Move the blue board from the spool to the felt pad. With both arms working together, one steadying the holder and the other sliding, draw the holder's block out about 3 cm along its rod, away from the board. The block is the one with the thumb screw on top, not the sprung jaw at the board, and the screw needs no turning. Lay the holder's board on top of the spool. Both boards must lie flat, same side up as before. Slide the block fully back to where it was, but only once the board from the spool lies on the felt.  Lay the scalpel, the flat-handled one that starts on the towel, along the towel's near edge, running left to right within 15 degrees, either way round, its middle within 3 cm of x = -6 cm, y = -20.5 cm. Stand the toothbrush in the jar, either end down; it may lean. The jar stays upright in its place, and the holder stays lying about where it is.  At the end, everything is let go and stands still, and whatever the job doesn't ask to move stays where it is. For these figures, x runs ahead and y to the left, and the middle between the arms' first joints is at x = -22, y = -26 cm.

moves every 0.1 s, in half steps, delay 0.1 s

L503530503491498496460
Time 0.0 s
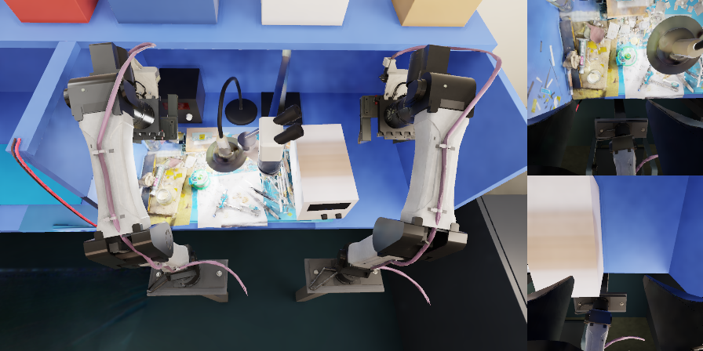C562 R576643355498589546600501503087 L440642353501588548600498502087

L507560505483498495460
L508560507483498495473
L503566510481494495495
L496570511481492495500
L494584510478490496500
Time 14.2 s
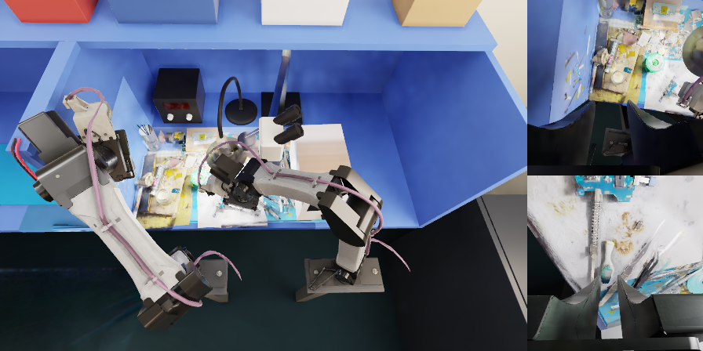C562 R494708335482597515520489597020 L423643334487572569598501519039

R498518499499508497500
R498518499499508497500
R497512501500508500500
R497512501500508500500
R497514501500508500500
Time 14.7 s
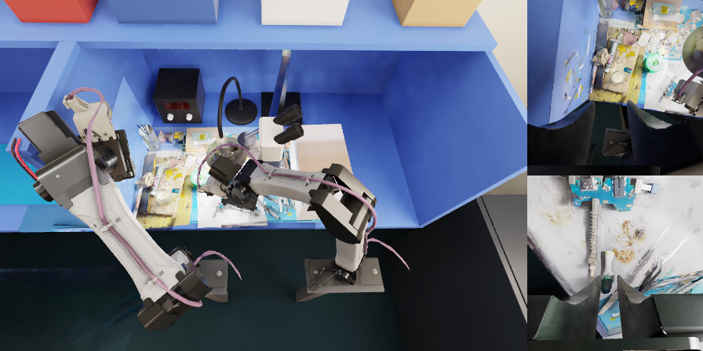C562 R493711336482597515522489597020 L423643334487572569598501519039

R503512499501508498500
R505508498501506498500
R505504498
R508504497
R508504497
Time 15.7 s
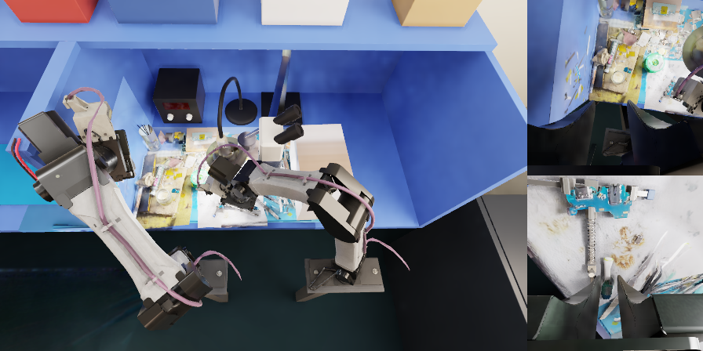C562 R492712336482597516525489596020 L423643334487571569598501519039

R506504496
R506504496
R503502497
hold
hold
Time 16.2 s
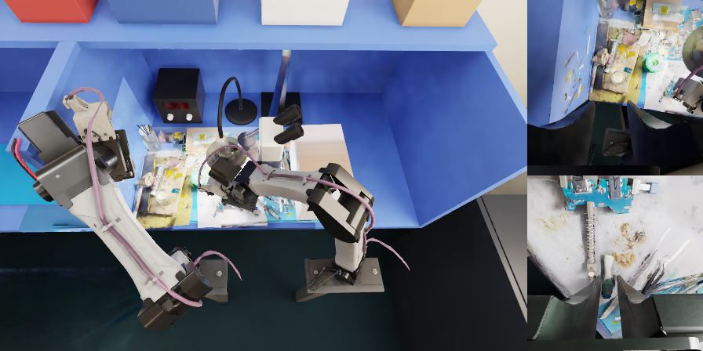C562 R493713336483597515526489596020 L423643334487571569598501519039

hold
R500498500500500500480
R500498500500500500480
R499498502500500500485
R499498502500500500485
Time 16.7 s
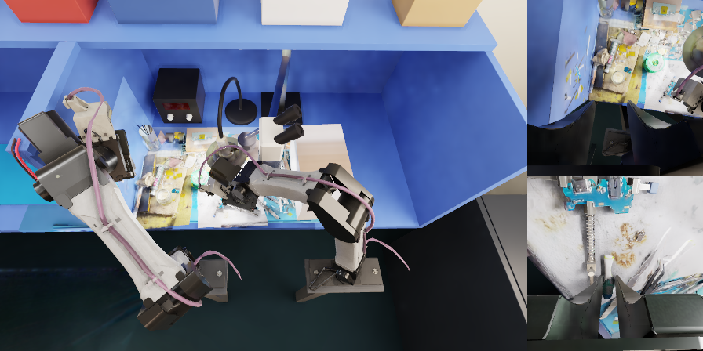C562 R493713336483597515526489596016 L423643334487571569598501519039

R500498500500500500485
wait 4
R486478508505500504490
R475458514509500510490
R473446515517500505490
R470434510524500499490
R456434502522500500490
R442438499516500504490
R423448504518504526490
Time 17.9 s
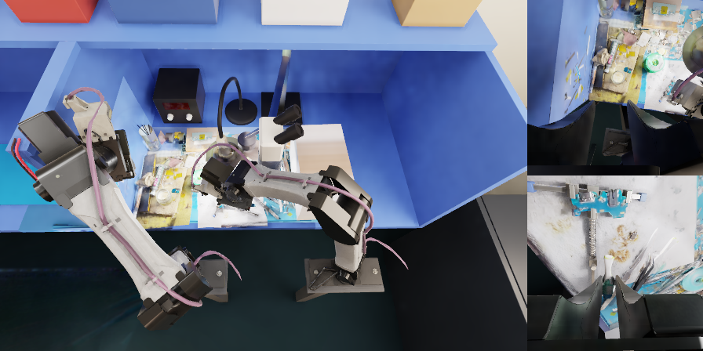C562 R488704336485596524524480595016 L423643334487571569598501519040

R412464505520508542490
R410474499520508553490
R420476490518508554490
R423472487519508557490
R423470487518508559490
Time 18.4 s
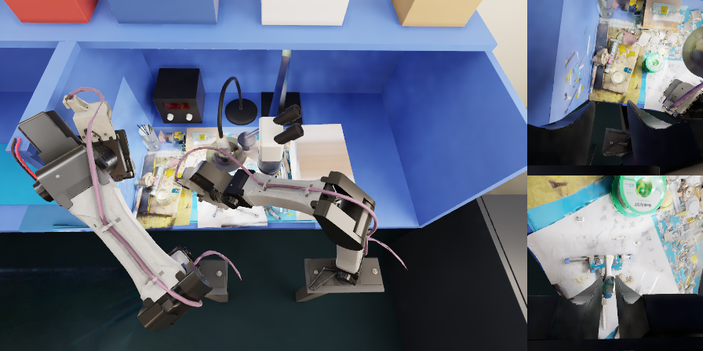C562 R468700339452578539537477590015 L423643334487571569598501519040

R426470486516508558490
R428472487514508557490
R430472486514508557490
R432476487512508556490
R437494486510506551490
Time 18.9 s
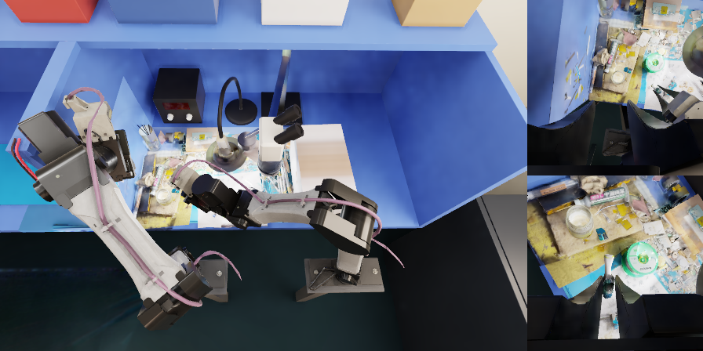C562 R448689339423537551550485585015 L423643334487571569598501519040

R441512486508506546490
R446520485507506543490
R446516483508504546490
R469524486503504525490
R489534489
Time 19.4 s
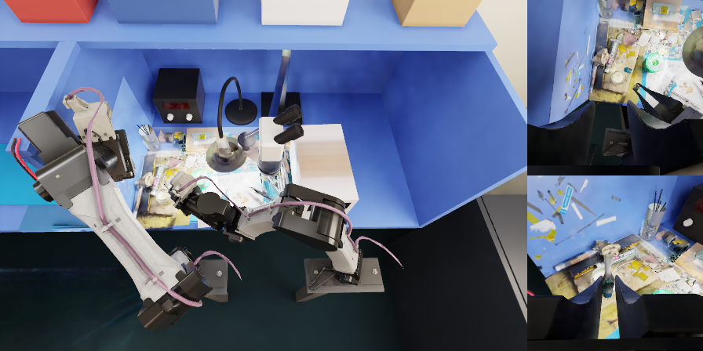C562 R436687337417502555555498583015 L423643334487571569598501519040

R496516494
R496506494
R494506493
R494506493
R494506493
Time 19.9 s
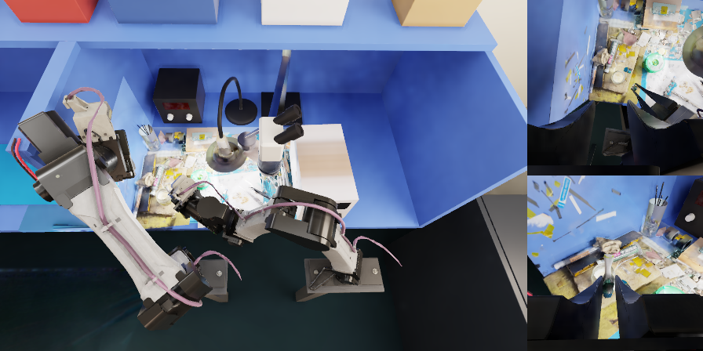C562 R436688337417503556556498583015 L423643334487571569598501519040

R496504494
R497502497
hold
hold
hold
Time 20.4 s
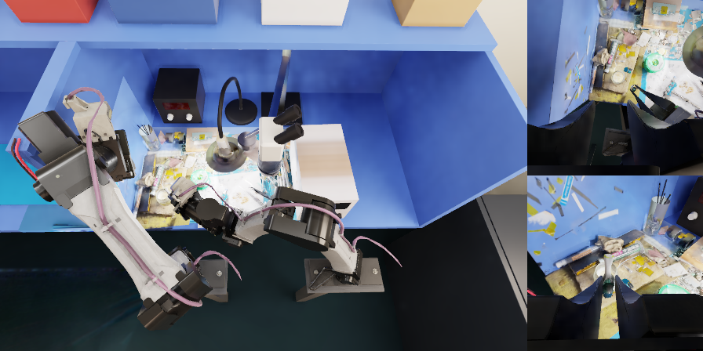C562 R436689336417503556556498583015 L423643334487571569598501519040

R497496501
R497496501
R484498509
R471498514
R464502520
R465506525
R464508527
R465508529
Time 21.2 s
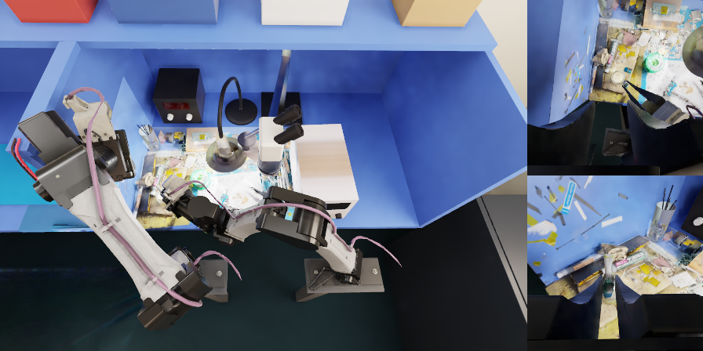C562 R427689339417502556556499583015 L423643334487571569598501519040

R465508529
R466510532
R478516528
R491524524
R499530519
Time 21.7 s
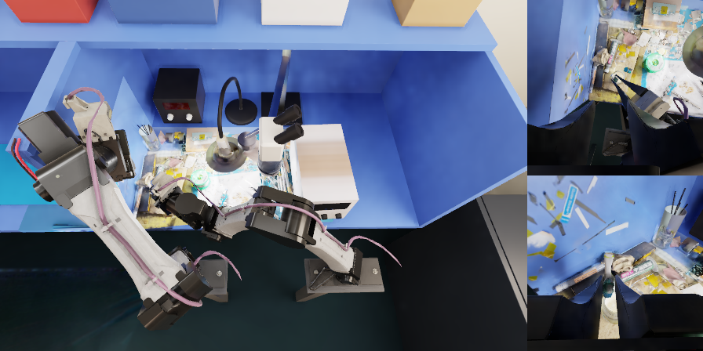C562 R421691341417502556556499583015 L423643334487571569598501519040

R502530516
R504518517
R504514517
R505516515
R508520514
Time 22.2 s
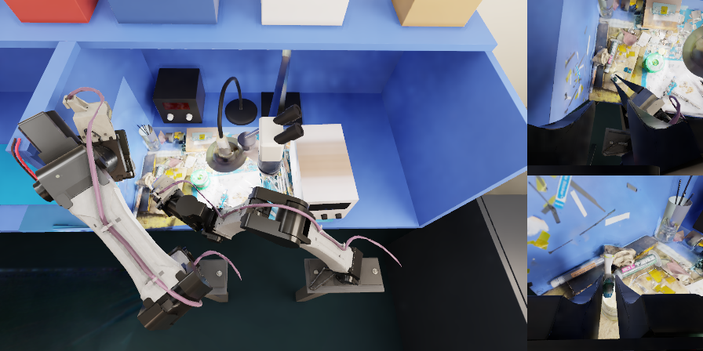C562 R421695341417502556556499583015 L423643334487571569598501519040

R508524514
R508524514
R508520514
R508516514
R508510514
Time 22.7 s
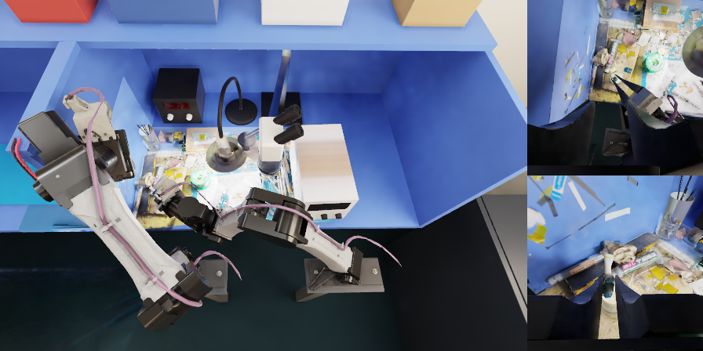C562 R421698341417502556556499583015 L423643334487571569598501519040

R508510514
R508510514
R508510512
R506508507
R504506501
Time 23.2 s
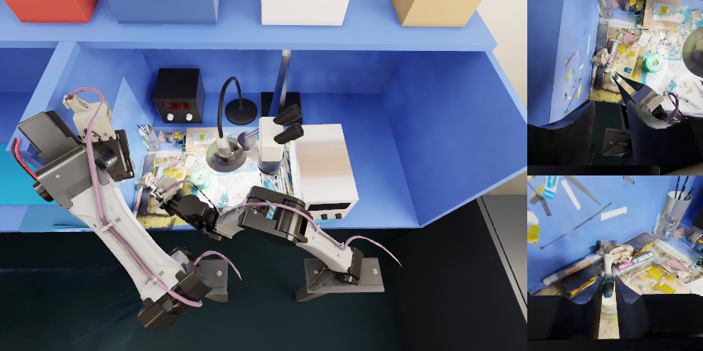C562 R422698343417502556556499583015 L423643334487571569598501519040

R503506499
R504506500
R504506500
R504506500
hold
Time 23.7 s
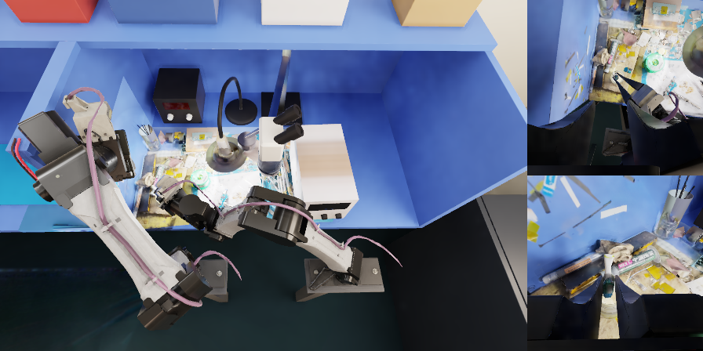C562 R422698343417503556556499583015 L423643334487571569598501519040

hold
R502500501500500500529
R502500501500500500529
R500502500500500500522
hold
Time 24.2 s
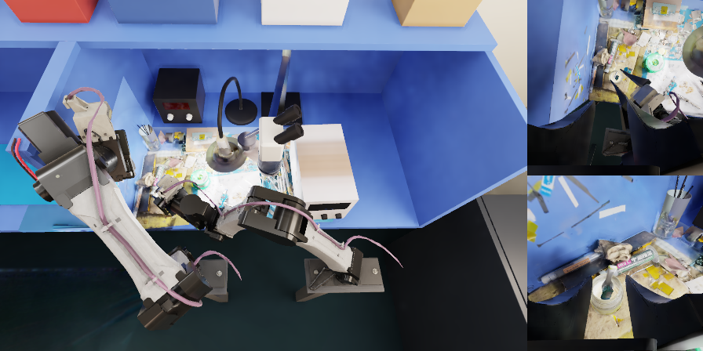C562 R422699343417502556556499583042 L423643334487571569598501519040

hold
hold
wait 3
R499484497
R499466497
R513452490
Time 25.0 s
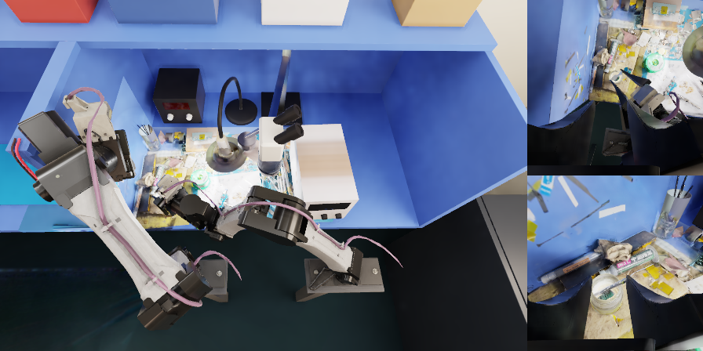C562 R422699343417503556556499583042 L423643334487571569598501519040

R524436482
R553432474495498490500
R573424473492496477500
R591430475487492467500
R597436478485490462500
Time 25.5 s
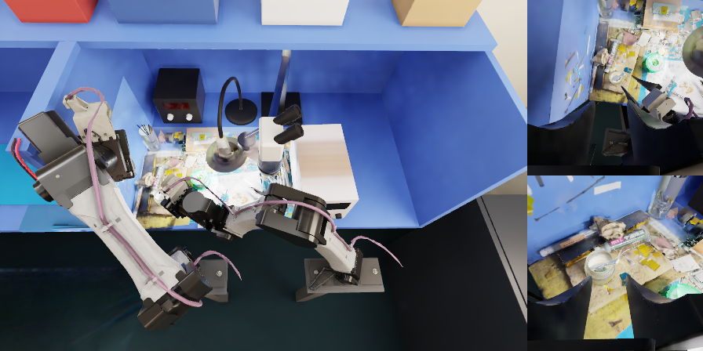C562 R435698338419526553553493584042 L423643334487571569598501519040

R603454484483490457488 L515532495496486483461
R604470491481490454488 L532564489491474469461
R606482492480490452493 L554602478488458453483
R604486493478488451500 L566620474488450442500
R595470494479488455500 L576626470490444438500
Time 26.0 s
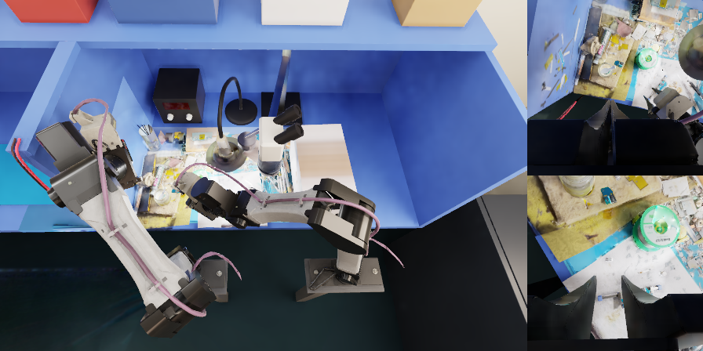C562 R465705333444573538545487589031 L429655331490576564593484534000

R587456497481486460500 L581624469490442436500
R579452496483486466500 L584624472491440434500
R572454498486486471500 L582626478492438432500
R538466513494488487500 L579626486491438430500
R507478526502490501500 L579624490489440429500
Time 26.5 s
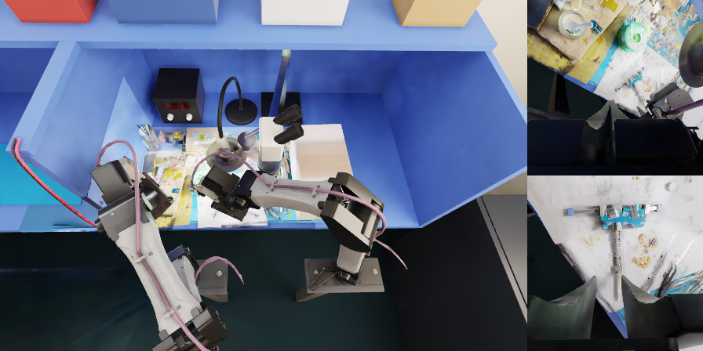C562 R487707330474594520536490593031 L445680325498580560564455562000

R491476524506492507500 L579618496483442427500
R487476516506494507500 L581612501480444424500
R484476513505494508500 L581602508473446425500
R482476512505496508500 L584594511466448427500
R484476513505496508500 L585586514456452431500
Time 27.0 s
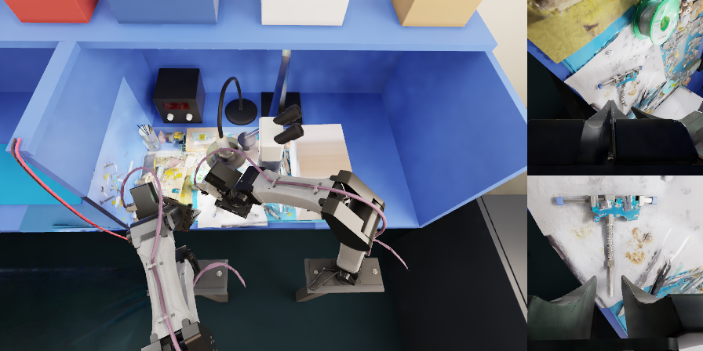C562 R488707331474594520534490593031 L459701328515583554521444580000

R484476513503496508500 L586582512446454436500
R485476511503498508500 L559556502455464455500
R488480508504498506500 L531534491470474473500
R495488502 L513518488486484486500
R497490501 L511514487490492492500
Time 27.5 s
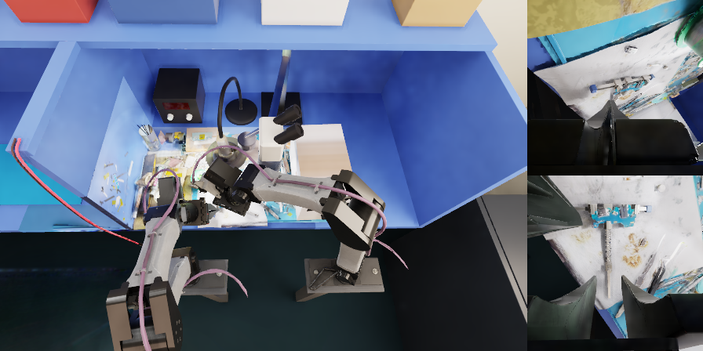C562 R486705333471594520533490594031 L468710331528587540492460591000

R497490501 L512516485492498493500
R497490501 L510516485493500495500
R497490501 L508514486495500496500
R497492501 L505508491
R497496501 L504504495
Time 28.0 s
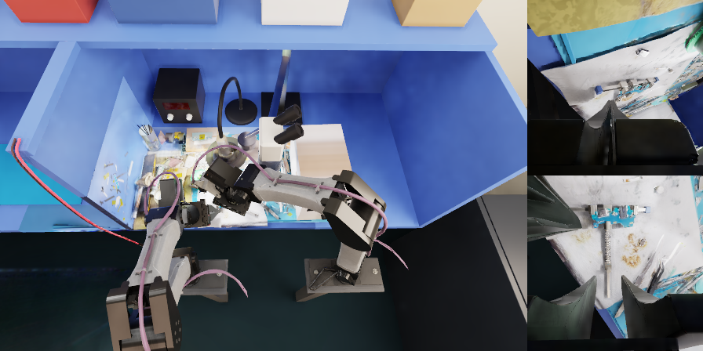C562 R486704333470593521533490594031 L469711329529588538489463592000

hold
hold
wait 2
R500510500498500499500 L506510502
R502518501497500501500 L513518505
R503526499494500500500 L510526502
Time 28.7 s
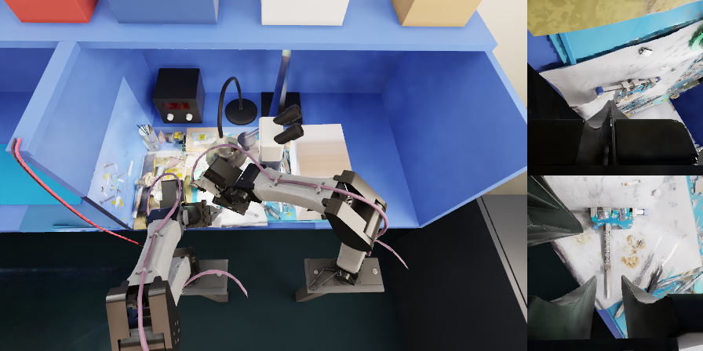C562 R485703333468592522533489594031 L471712330530586540491460591000

R510538495491500496500 L501528498495496502500
R516546493489500496500 L495522496495496502500
R519552490488500493500 L493514497497496503500
R525558486487500490500 L493512495494498504500
R525562484487500489500 L491510495494498504500
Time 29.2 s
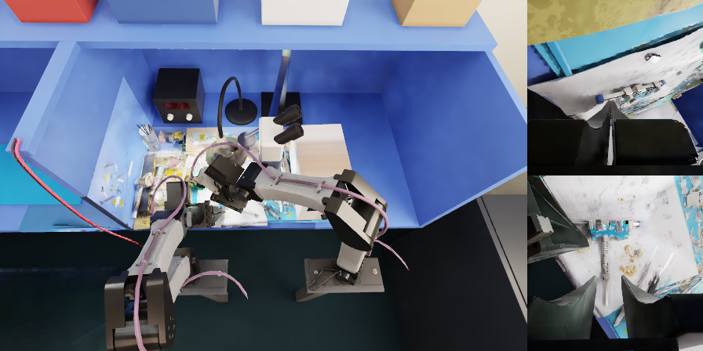C562 R483704335464591522534491594031 L472714331532586540490461592000

R527564485487500489500 L491510495496498505500
R527566485485500488500 L491508496496498505500
R527560485486500486500 L493508495496498505500
R527554485488500487500 L495506496
R525550484490500487500 L493506495
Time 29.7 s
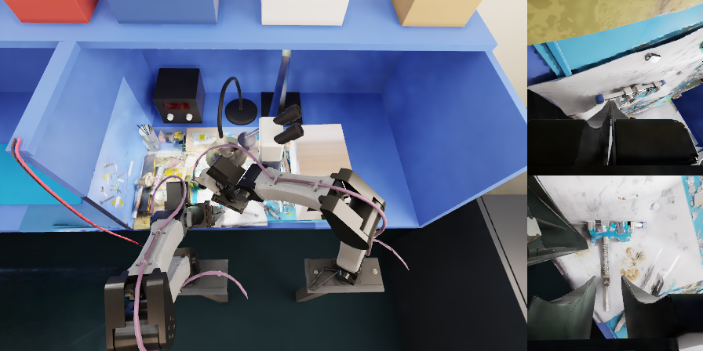C562 R483707335463591520534493594031 L472714331532586540490461592000

R525548484490500487500 L493506497
R525546486490500487500 L494506498
R525546486490500487500 L494506498
R521538489491500490500 L494506498
R514522492494500493500 L494506498
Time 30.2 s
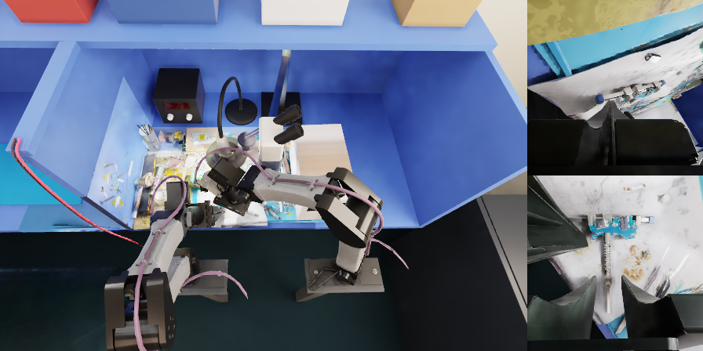C562 R486711333467593517534495594031 L472714331532586540490461592000

R506508496 L494506498
L494506498
L494506498
L494506498
L493506497
R503502499500500500477 L487504499
R503502499500500500477 L480502501
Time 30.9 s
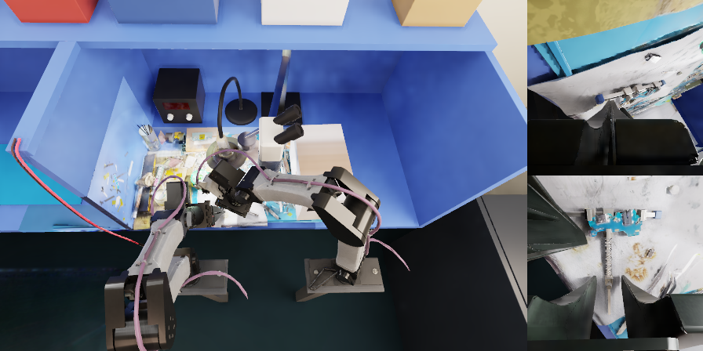C562 R486712333468593516534496594019 L472714331532586540490462592000

R510500497500500500489 L483502500
R515498495 L485502501500502506500
R524498492 L489502502502502507500
R530498488 L489502502502502507500
R530498488 L489502502502500507500
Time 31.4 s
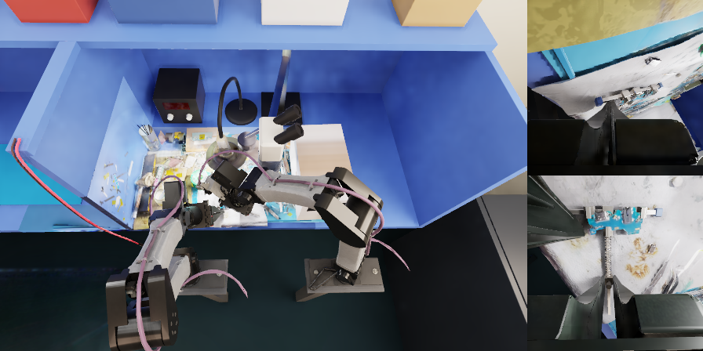C562 R489712332467593516534496594010 L471714330533586539489463592000

R530498490 L489502502502500507500
R525500490 L489502502502500507500
R525500490 L489502502502500507500
R525500490 L489502502500500506500
R525500490 L489502502500500506500
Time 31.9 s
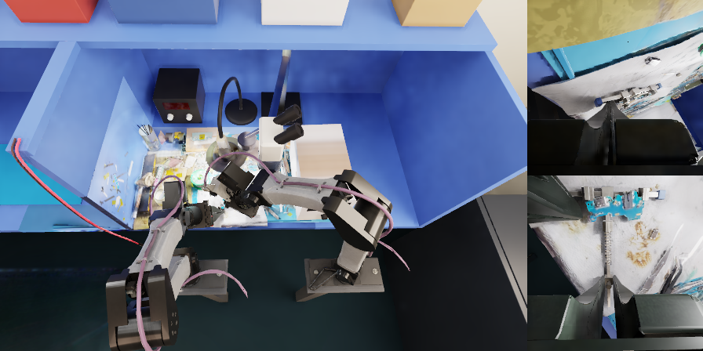C562 R492712331467593516534496594010 L471714330533586539490462592000

R520500493 L490502503500500506500
R515500495 L490502503502500507500
R510500495 L490502503
R510500497 L490502503
R507500498 L490502503
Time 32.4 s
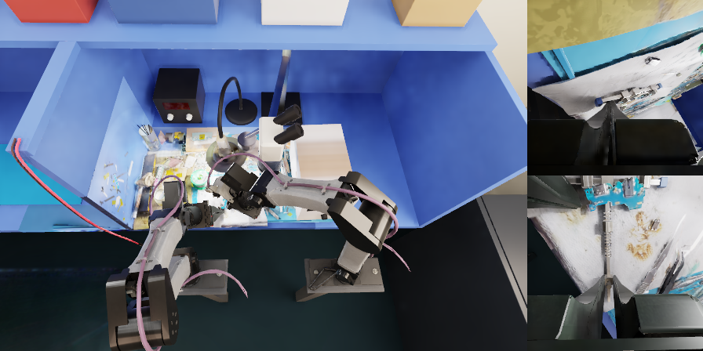C562 R494712330467593516534496594010 L471714330533586539490462592000

R505500498 L490502503
R504500500 L490502503
L490502503
L490502503
L490502503
R502500501501500498521 L490502503
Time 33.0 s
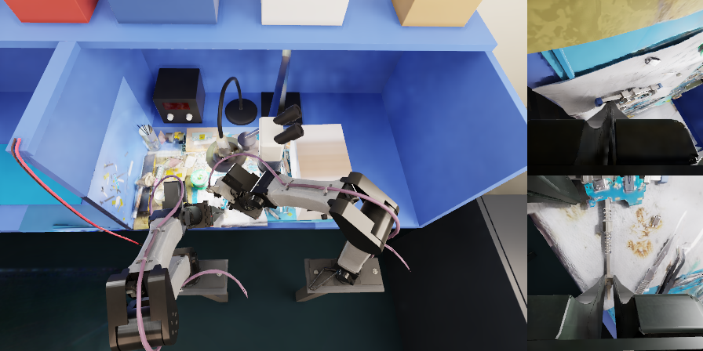C562 R494712330468593516534496594010 L471714330533586539490462592000

R502500501501500498521 L490502503
R499500497500500500513 L490502503
R495502492 L490502503
R497502492 L490502503
R498502495 L490502503
R498486495500502500500 L497502501
R498470495503502499500 L504500500
R495454496506502500500 L509498499
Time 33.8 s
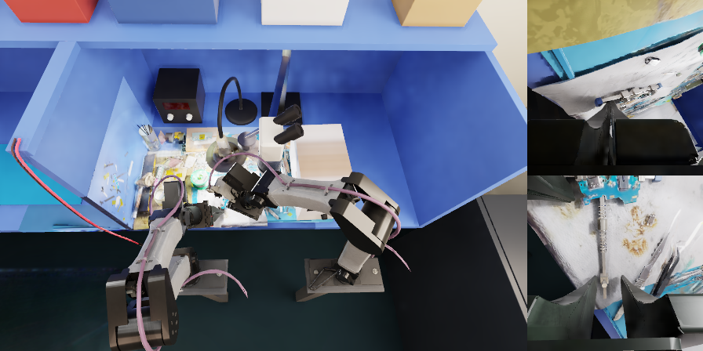C562 R497712330471594516534494594029 L471714330532586539491462592000

R484440502511500504500 L514498497
R486436499516500513500 L518486498
R491434495517502522500 L520474497498496495500
R507444483514502525500 L520462504495500496500
R515464478509502521500 L518456515497504497500
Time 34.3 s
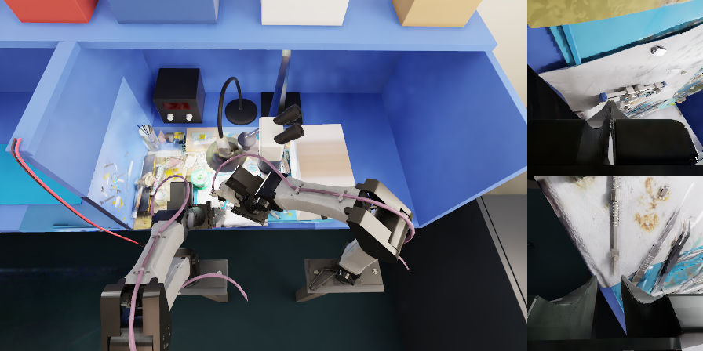C562 R502706325470594516533495594029 L473714327527590535492466594000

R507474483508500518500 L516454525503506497500
R490476492507500516500 L518456537501512498500
R480476501508500514500 L520462538493518502500
R476476508508500512500 L519464544492524505540
R477476508508500512500 L518470541489528506540
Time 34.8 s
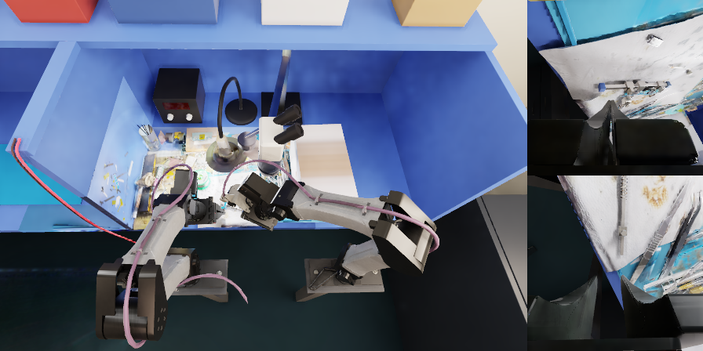C562 R505706321467593516534495594029 L473712329522595520500480598014

R477476510508500512500 L518472541491528507540
R477476510508500512500 L518474541491528507526
R482478508507500509500 L518474537497522503519
R487484506505500504500 L518476537499520502506
R491488507 L519478535495520502500
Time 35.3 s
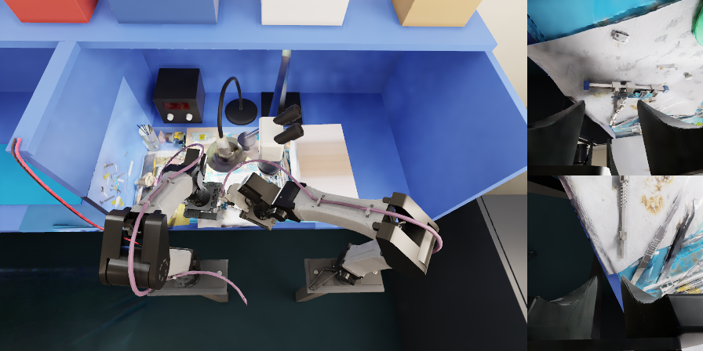C562 R504704321464591518533495594029 L472711332515599503516494599065

R492490510 L521478534496518500500
R493490508 L520480531503512497500
R493492506 L520480527509506493500
R496496505 L521480523510504491500
L521480523508502490500
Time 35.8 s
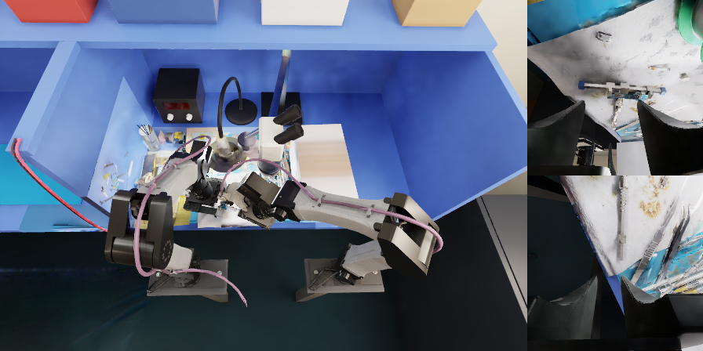C562 R502703322462591519534494594029 L472711334510599497522501597065

L523480524508502490500
L521482519506502490500
L516490508503500493500
L512494502500500494500
L508496501
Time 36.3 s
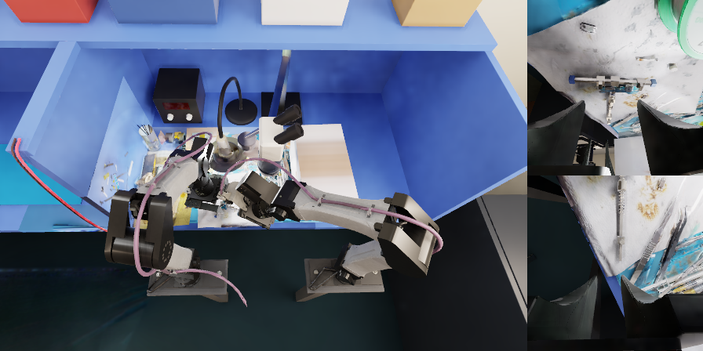C562 R502703322462591519534494594029 L474709336512599500524497597065

L504496501
hold
hold
hold
hold
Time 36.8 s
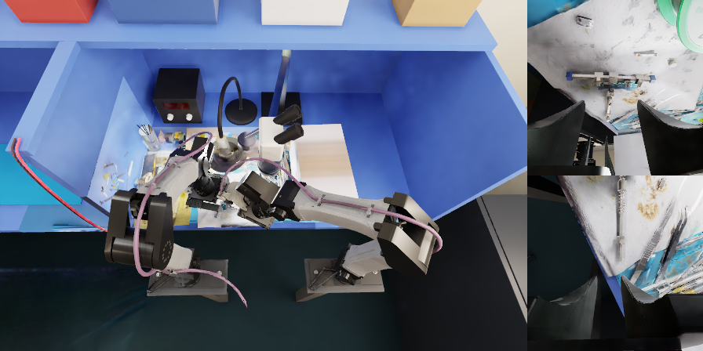C562 R502703322463591519534494594029 L475709336514599500524497597065

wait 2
L499506502502502501500
L499512504
L499516504
L498522499500504500500
L497524497497506501500
L497526492497508501500
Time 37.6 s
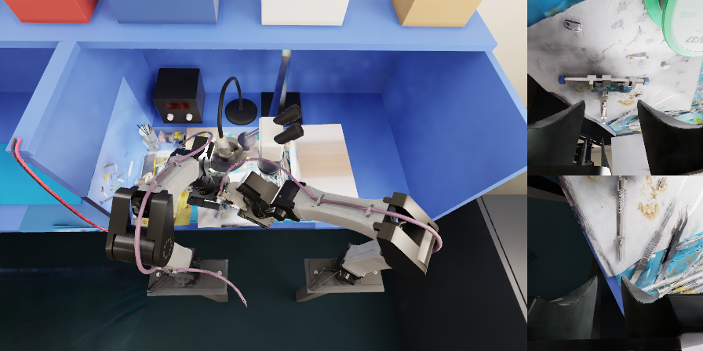C562 R502703322463591519534494594029 L475710339514599502525495597065

L497528490496508500500
L497528490497506501500
L498524484496506500500
L496520481496504500500
L495518479493504502500
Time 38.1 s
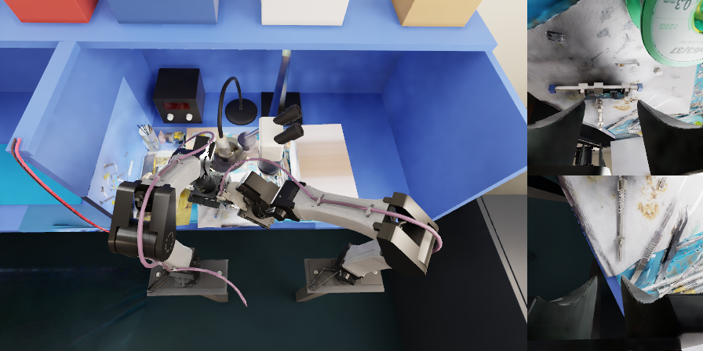C562 R502703322463591519534494594029 L475712341514599503527493596065

L496518477493502502500
L495518479493502502500
L495516479493502502500
L496514483
L497508490
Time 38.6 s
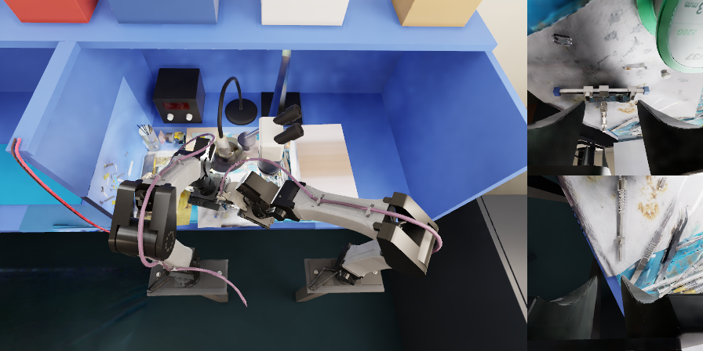C562 R502703322463591519534494594029 L475713338514599500528496596065

L498504495
hold
hold
hold
hold
L500500500502500501472
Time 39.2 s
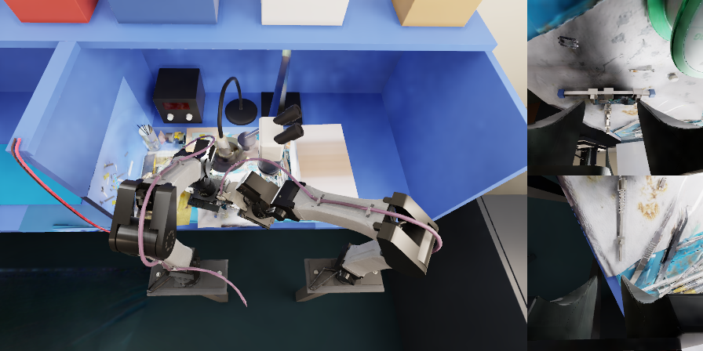C562 R502703322463591519534494594029 L475714338514599499528497596065

L500500500502500501472
L500500500500500500484
L500500500500500500486
L500500500500500500486
L500500500500500500486
L507494498501500496490
L516490498503500493490
L514474501505498491490
L513458505510498491490
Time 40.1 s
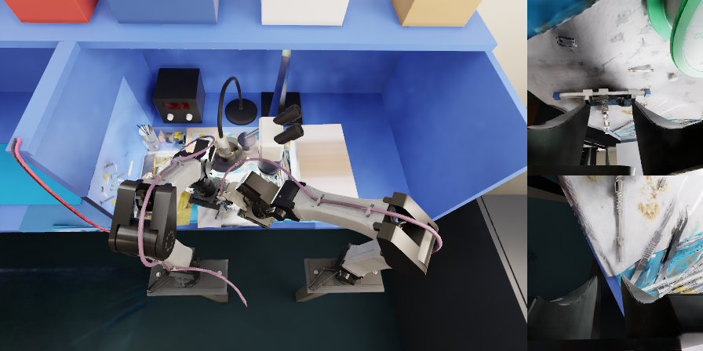C562 R502703322463591519534494594029 L476714338515599500529496596052

L501450498510492491490
L491448490511488494490
L462456487508474501490
L437466486506460507490
L448478495503466508490
